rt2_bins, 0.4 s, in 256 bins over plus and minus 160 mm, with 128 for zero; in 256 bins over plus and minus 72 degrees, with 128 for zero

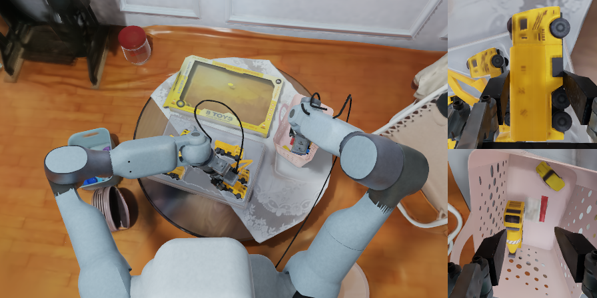R 514 -337 172, 20 -20 -96, 33 94 -12, 48. L 358 -66 104, -15 -38 -91, -83 55 -9, 49. Camera 65 -37 1254, 36 0 -93, -2 -100 0

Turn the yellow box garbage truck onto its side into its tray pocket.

0 144 115 113 117 134 118 135 128 133 108 130 137 146 166
